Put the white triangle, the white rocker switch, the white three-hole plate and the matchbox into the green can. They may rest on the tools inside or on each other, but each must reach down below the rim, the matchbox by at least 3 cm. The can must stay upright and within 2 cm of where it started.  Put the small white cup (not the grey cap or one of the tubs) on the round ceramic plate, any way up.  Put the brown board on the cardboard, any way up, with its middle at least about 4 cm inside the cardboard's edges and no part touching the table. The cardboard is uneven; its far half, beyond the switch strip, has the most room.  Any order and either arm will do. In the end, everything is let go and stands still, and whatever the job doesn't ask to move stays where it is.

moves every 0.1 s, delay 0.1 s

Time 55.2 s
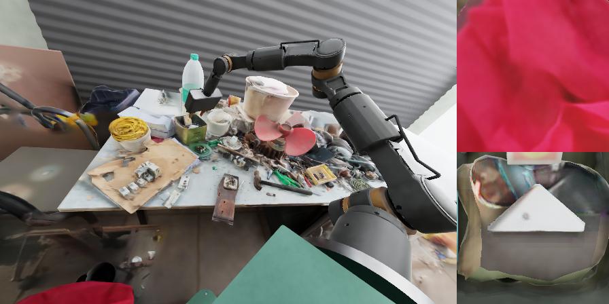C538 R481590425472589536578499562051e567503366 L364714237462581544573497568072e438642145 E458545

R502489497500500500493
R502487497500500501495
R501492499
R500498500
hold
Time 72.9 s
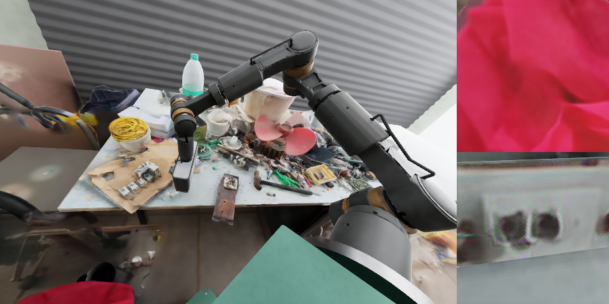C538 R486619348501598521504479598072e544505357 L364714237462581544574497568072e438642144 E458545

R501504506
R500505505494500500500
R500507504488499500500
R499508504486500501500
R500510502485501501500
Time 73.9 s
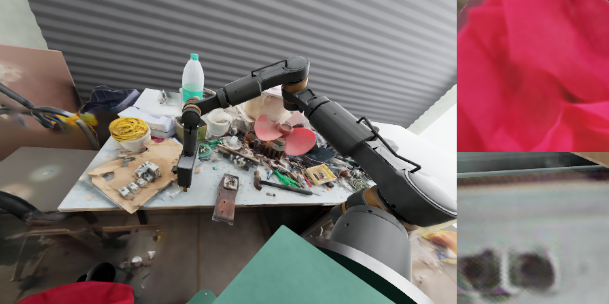C538 R486625351501600499504501600064e552517368 L364714237462581544574497568072e438642144 E458545

R500500500500500500493
R500500500500500500495
R500500500500500500495
R503497498500500500506
R506495496
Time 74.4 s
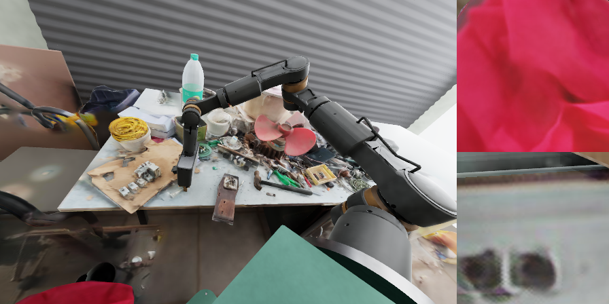C538 R486625350501600499504501600063e552516368 L364714237462581544574497568072e438642144 E458545

R505496497
R502493499
R500488500
R500487500
R500486500
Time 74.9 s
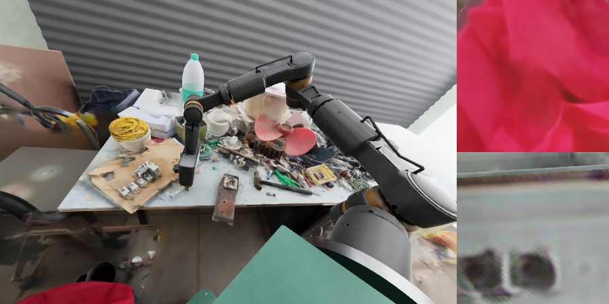C538 R487621349501600499504501600063e554513367 L364714237462581544574497568072e438642144 E458545

R500486500
R499486500
R499493500
hold
hold
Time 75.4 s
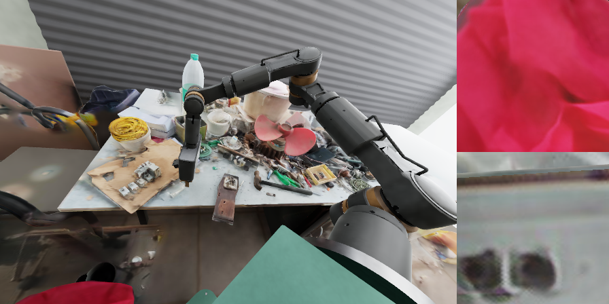C538 R487615349501600500503500600063e556510367 L364714237462581544574497568072e438642144 E458545

hold
R494495515502505503500e505499501
R481483553506519510500e516496504
R473467598510535517500e527494506
R480451628512543522500e535493506
R497442634512544524500e538492505
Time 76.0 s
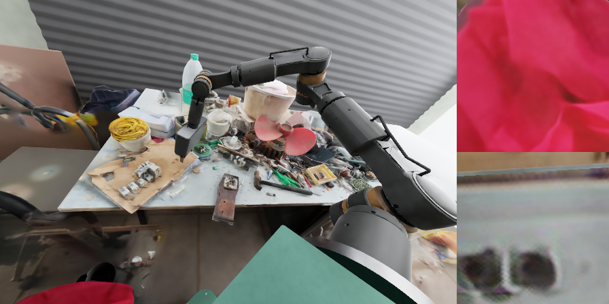C538 R479605379485598514541494591063e563509368 L364714237462581544574497568072e438642145 E458545

R512445615510537521500e533494503
R515463574506523513500e522497502
R508486528502508505500e509499501
R501497504
hold
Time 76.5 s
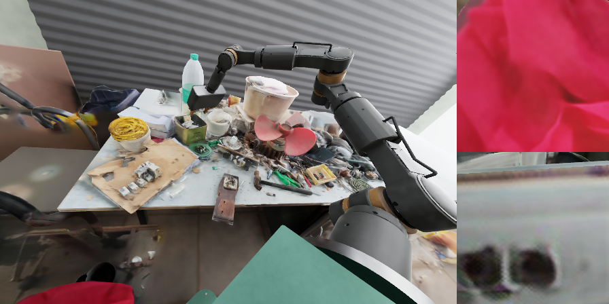C538 R484585421472589537578499562063e576507370 L364714237462581544574497568072e438642145 E458545

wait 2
R499506501
R498512503
R497513503
R499508501
R499508501
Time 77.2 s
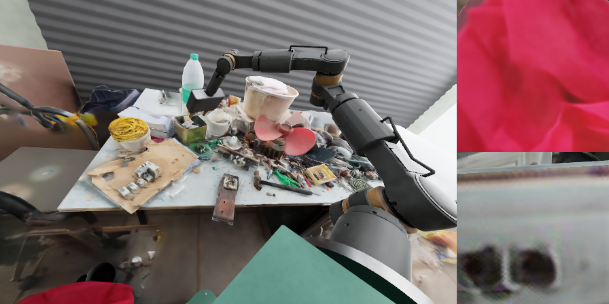C538 R483589422471589536578500562063e575508370 L364714237462581544574497568072e438642145 E458545

R498511503e494501499
R497514503e492502500
R499507502
R498508501
R498512502
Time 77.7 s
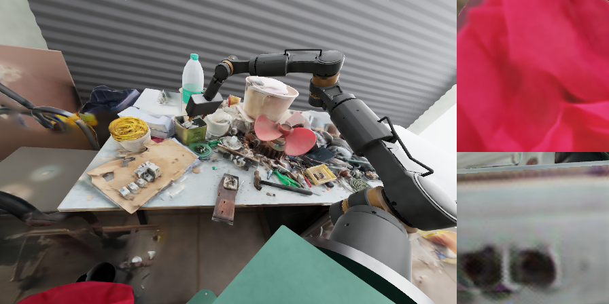C538 R482594423471589537578500562063e573509371 L364714237462581544574497568072e438642145 E458545

R498513502
R499507502
R499508501
R498512501500501500500
R499509500
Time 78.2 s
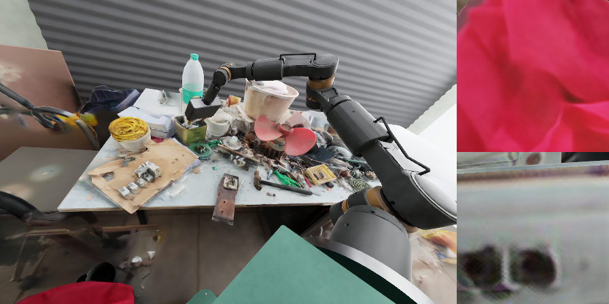C538 R481600424471588537578500562063e571512372 L364714237462581544574497568072e438642145 E458545

R500508500
R500511500
R500512500
R500512500
R500507500500500500514
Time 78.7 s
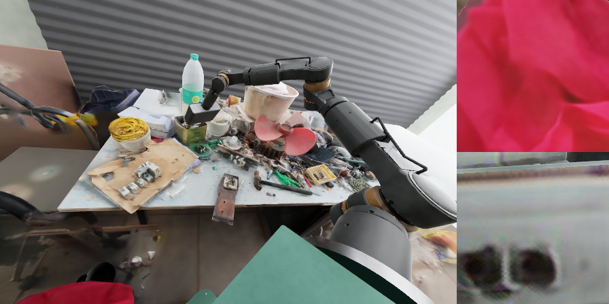C538 R481605424471588537579500562063e570514372 L364714237462581544574497568072e438642145 E458545

R500502500500500500510
R499500500500500500505
hold
hold
hold
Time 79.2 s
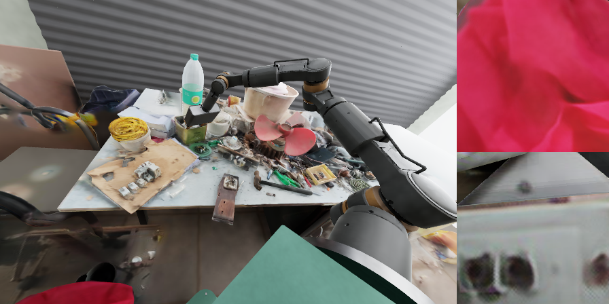C538 R481607424472589537579500562073e569515373 L364714237462581544574497568072e438642145 E458545

R500494500
R500488500
R500489500
R499487500
R499486500
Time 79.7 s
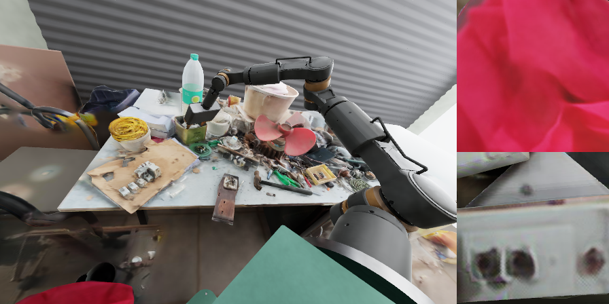C538 R481603424472589537579499562073e570513372 L364714237462581544574497568072e438642145 E458545

R499487500
R500488500
R500487500
R499487500
R499487500
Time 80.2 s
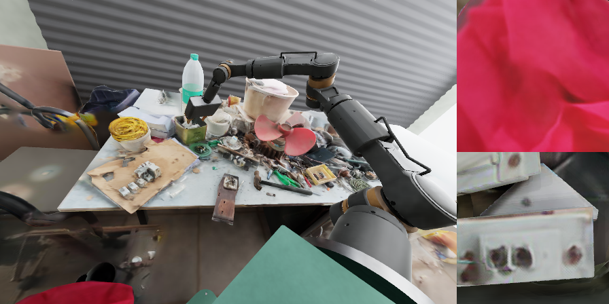C538 R481596424472589537579499562073e571511371 L364714237462581544574497568072e438642145 E458545

R500486500
R500488501
R499494501
hold
hold
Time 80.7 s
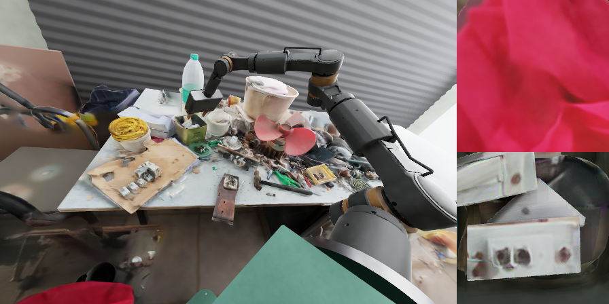C538 R481591424472589537579499562072e572509370 L364714237462581544574497568072e438642145 E458545

hold
R502502495499498499500e502500500
R508509481498494496500e506500501
R515516464496490492500e512499501
R523521448494485490500e516499502
R531522436493481488500e521498502
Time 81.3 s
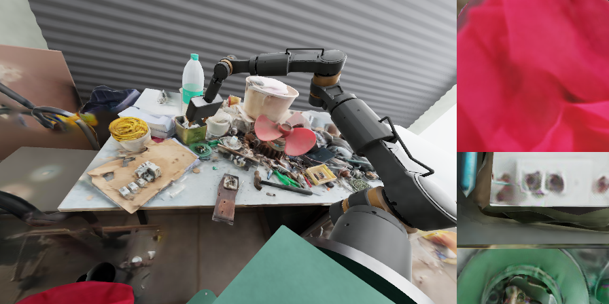C538 R485596411476593529570496571072e575509370 L364714237462581544573497568072e438642145 E458545

R539521429492478487500e523498501
R544517426492476487500e525499501
R549513426493476488500e526499500
R549509431494476489500e525499499
R547505438494478490500e522500499
